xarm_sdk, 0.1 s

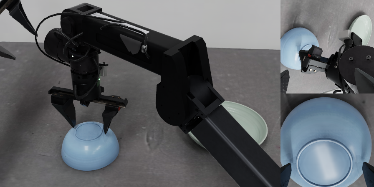R 295 92 74, -1 1 -100, -25 -97 -1, 74. L 340 228 250, 16 -64 -75, 25 -71 66, 66. Camera -338 -62 592, 83 5 -56, 6 -100 0
right.set_servo_cartesian([294.9, 91.6, 73.8, -179.5, 0.9, -14.2])
right.set_gripper_position(751)
left.set_servo_cartesian([339.7, 228.3, 250.1, 139.0, 2.2, 17.0])
left.set_gripper_position(663)

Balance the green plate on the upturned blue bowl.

right.set_servo_cartesian([290.7, 68.8, 91.8, -180.4, 0.3, -14.7])
right.set_gripper_position(764)
left.set_servo_cartesian([339.0, 231.1, 247.5, 140.0, 2.4, 17.3])
left.set_gripper_position(674)
